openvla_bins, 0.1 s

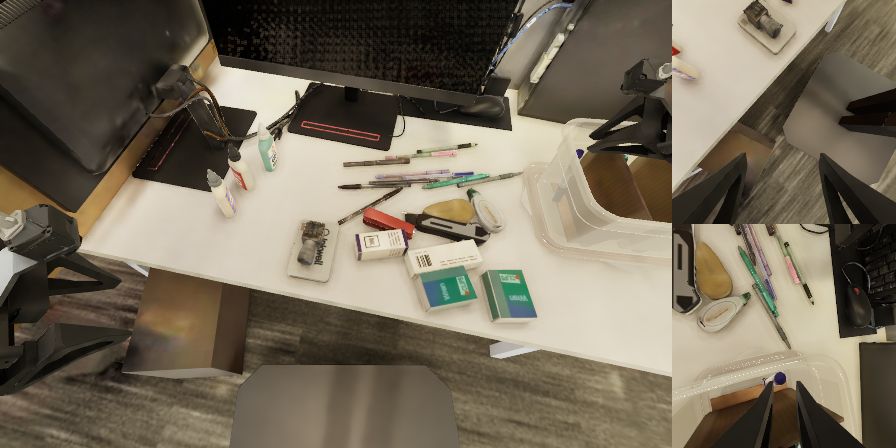R 371 -116 420, -34 7 94, 29 -94 17, 17. L -218 82 288, 43 23 88, 49 75 -44, 56. Base. Camera 461, 0 -50 -87

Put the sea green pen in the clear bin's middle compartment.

119 125 129 128 138 120 45 128 128 128 128 128 128 146 128 128 128
